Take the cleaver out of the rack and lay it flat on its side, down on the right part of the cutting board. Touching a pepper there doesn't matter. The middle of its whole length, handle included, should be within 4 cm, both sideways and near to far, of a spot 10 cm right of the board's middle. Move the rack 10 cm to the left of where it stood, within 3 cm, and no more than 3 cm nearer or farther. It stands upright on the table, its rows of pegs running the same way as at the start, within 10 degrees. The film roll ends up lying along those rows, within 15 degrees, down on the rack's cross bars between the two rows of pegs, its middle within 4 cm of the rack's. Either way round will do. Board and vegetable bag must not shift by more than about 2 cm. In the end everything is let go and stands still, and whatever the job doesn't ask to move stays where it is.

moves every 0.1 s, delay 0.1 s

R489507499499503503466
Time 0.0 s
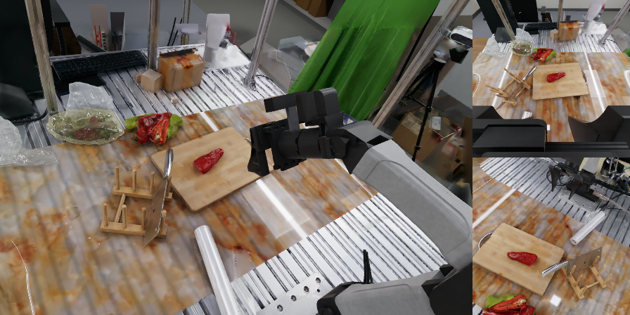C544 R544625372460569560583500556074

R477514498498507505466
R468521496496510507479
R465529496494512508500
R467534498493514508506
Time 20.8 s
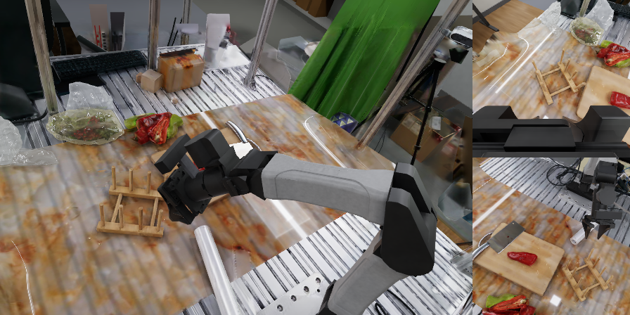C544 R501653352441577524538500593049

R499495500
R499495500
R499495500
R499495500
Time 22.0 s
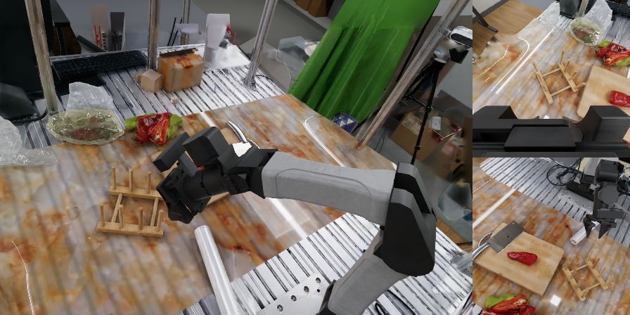C544 R501652351442578524539501592049

R483521505500499499487
R477529507500500499495
R475534509500500500507
R475530510
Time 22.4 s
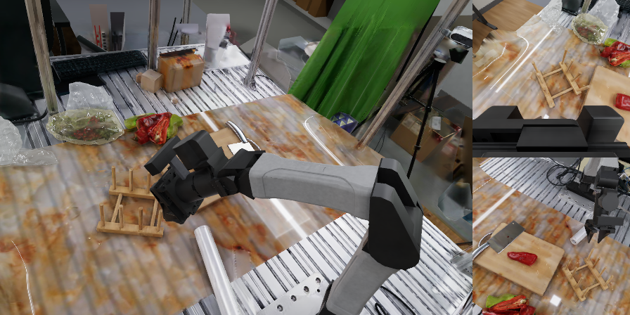C544 R497658352444579523539501592037

R473525513502500503500
R478514511502500504500
R484506508502500504500
R491501505502500503500
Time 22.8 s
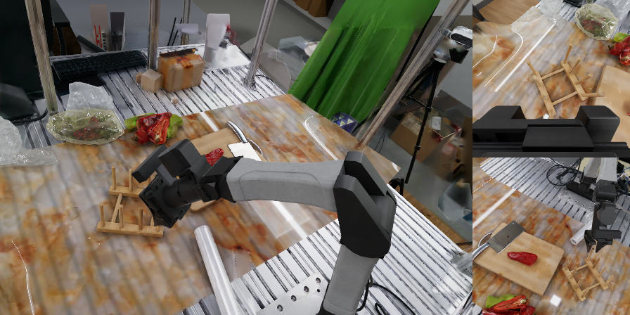C544 R492666354444580523539501592034

R493500504502500503500
R494501503
R495502503
R497503502
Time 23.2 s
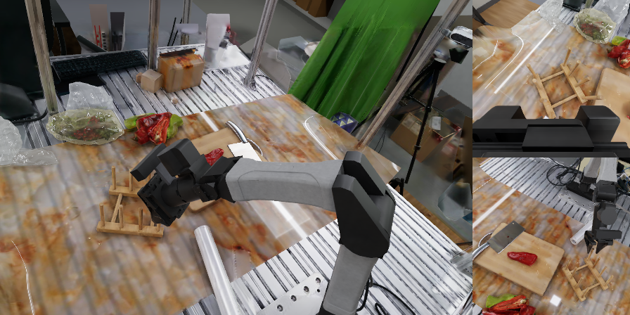C544 R491665355443578524539500592034

R498504501
R500505500500500499466
R501505499499500499466
R502503499499500499479
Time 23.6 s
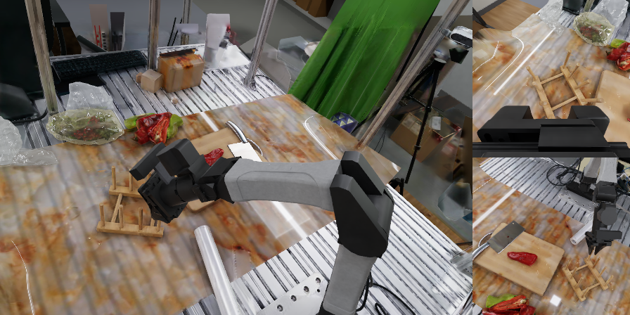C544 R490665355442577525539500592014

R502502499499500499494
R502502499499500499494
R502502500499500499494
R495494494
R488486489
R478486482
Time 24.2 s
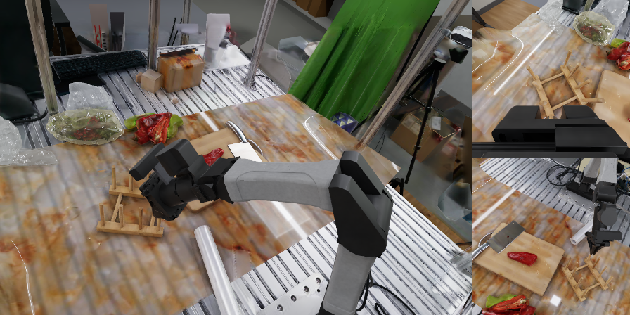C544 R489665355442578525539500592007

R472486477
R470490477
R474493480
R481494487501503501494
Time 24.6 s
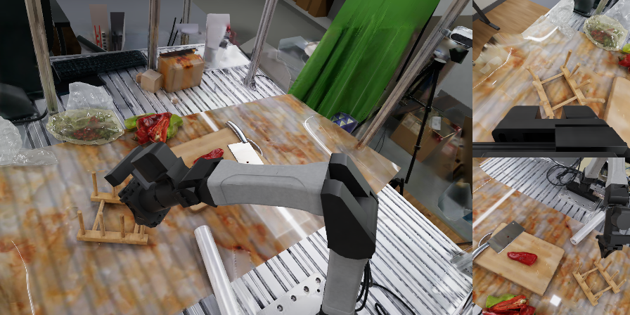C544 R480663347442579522536501593007

R485496492501503501494
R486496495501503501494
R486496496502503501494
R487495496
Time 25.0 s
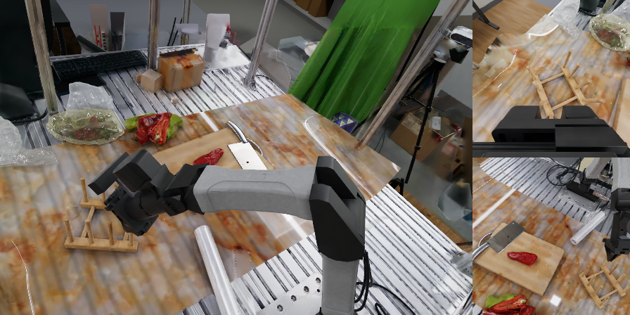C544 R475664343443579523538500593007

R491497497
R493499498
R494501499
R493503499
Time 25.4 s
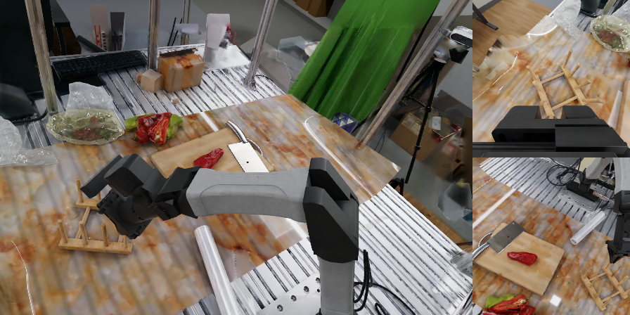C544 R473665342444579524539499592007

R493504498
R494502498
R496502499
R496502499
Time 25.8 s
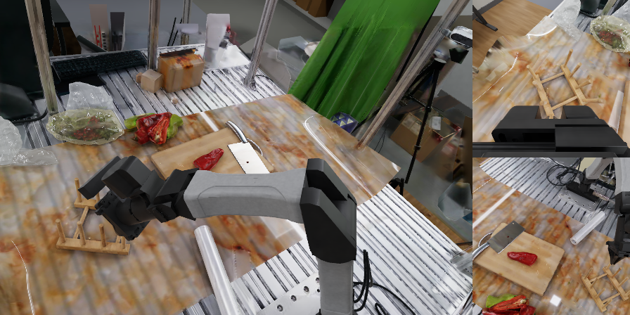C544 R472665341443578525539499592007

R496502499
R496502499500500501533
R497502499500500501533
R498502499500499501529
R499499500500500501508
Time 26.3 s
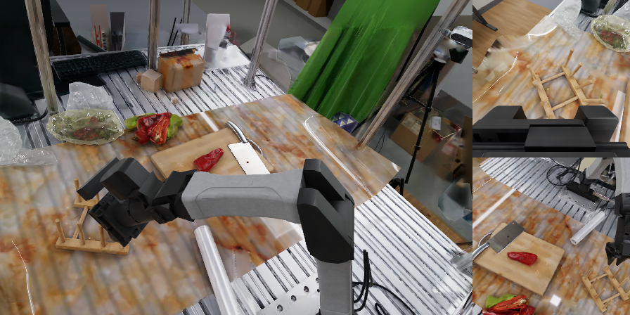C544 R471667341443579525539499592038

R499496501
R500497500
R501497500
R501497500
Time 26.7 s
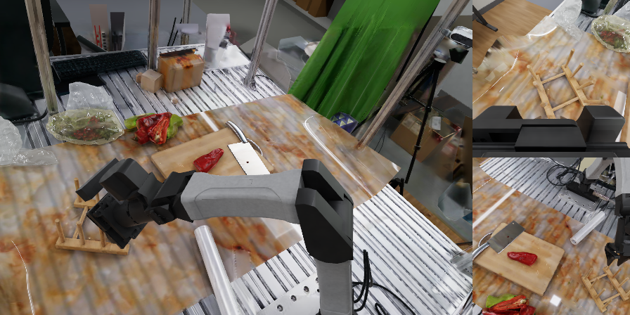C544 R471667341443578525539499592040

R501498500
R501498500
R501498500
R501498500
R501498500
R501498500
R501498500
R501498500
R501498500
R501498500
R500497500
R500497501
R500497501
R500498501
hold
